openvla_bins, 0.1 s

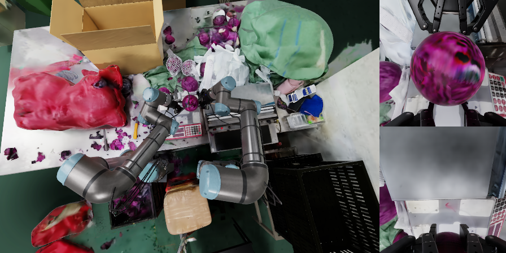R 64 -156 1047, -44 20 88, 10 98 -18, 40. L -53 -141 1044, 48 7 88, 17 97 -16, 40. Camera 1198, -1 -22 -98

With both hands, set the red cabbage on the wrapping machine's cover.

131 128 127 129 128 132 116 131 126 127 128 129 131 115
